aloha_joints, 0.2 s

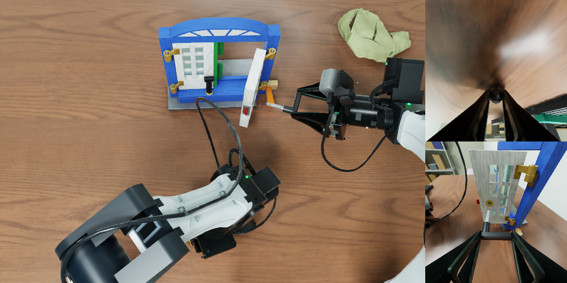R joints -5 108 58 -9 -68 -58, 391 -132 136, 29 90 -33, 96 -29 3, 47. L joints -55 110 60 -59 -4 14, 152 66 17, -13 30 -94, -93 -38 1, 19. Camera 34 36 901, 34 0 -94, 0 -100 0
[-0.953, 1.925, 1.055, -1.022, -0.070, 0.240, 0.21, -0.082, 1.884, 1.018, -0.155, -1.179, -1.021, 0.52]

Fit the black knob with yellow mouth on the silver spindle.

[-0.955, 1.905, 1.074, -1.043, -0.071, 0.229, 0.00, -0.082, 1.884, 1.018, -0.155, -1.179, -1.021, 0.03]
